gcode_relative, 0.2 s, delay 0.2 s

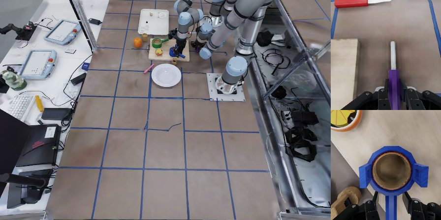R 332 86 40, 0 0 -100, -57 -82 0, 44. L 174 -20 17, -1 -41 -91, -100 3 0, 19. Camera 462 1122 1000, -2 -48 -88, -100 -1 3

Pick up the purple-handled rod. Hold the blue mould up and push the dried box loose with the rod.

T1 G91 G1 X0.0 Y0.0 Z0.0 A0.0 B0.0 C0.0 S0.1
T2 G91 G1 X-0.8 Y0.6 Z-0.9 A-0.1 B0.2 C0.0 S0.5
